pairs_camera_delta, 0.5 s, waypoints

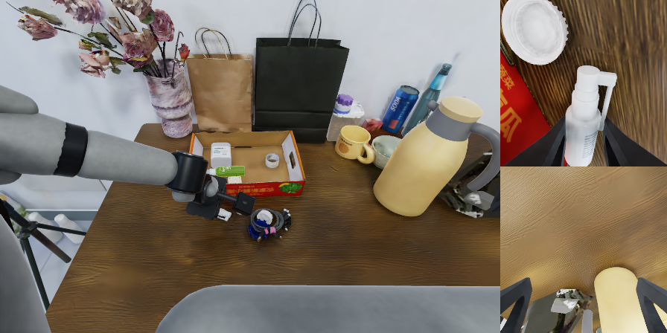R 397 72 340, -1 70 71, -86 -36 35, 89. L -99 110 637, -1 52 86, -26 82 -50, 30. Base. Camera 554, 1 -70 -71

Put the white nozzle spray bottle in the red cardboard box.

R: position x=+0 y=+0 z=+0 | L: position x=+7 y=-8 z=-20 rotation rx=-0.3 ry=+0.9 rz=-0.5 grip=-30 | base forward=+0 left=+0 turn_left=+0.0
